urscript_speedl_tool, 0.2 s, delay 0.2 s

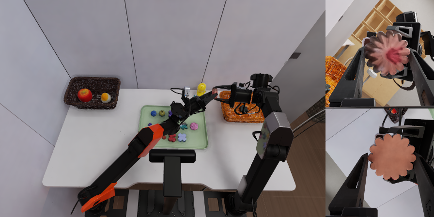R 258 641 526, -89 28 36, 3 82 -57, 52. L 246 646 528, 81 -46 35, -5 -66 -75, 51. Camera 900, 1 83 56, 100 -2 0

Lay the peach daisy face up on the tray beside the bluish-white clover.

speedl(in_tool([-0.002, -0.004, -0.025, 0.00, 0.00, -0.02]), a=5) # right
rq_move(70) # right
speedl(in_tool([-0.009, 0.004, -0.008, 0.00, -0.02, 0.00]), a=5) # left
rq_move(227) # left
